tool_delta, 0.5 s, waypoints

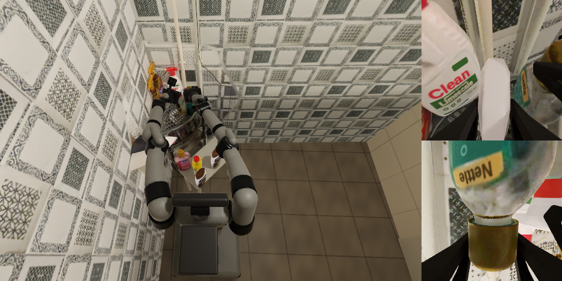R -133 1004 884, -32 35 88, -94 0 -35, 39. L -202 1028 872, 37 55 75, 90 -1 -43, 30. Camera 1229, 0 88 47, 100 0 0

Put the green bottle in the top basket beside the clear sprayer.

R500499500500500500515 L500500500500500500470
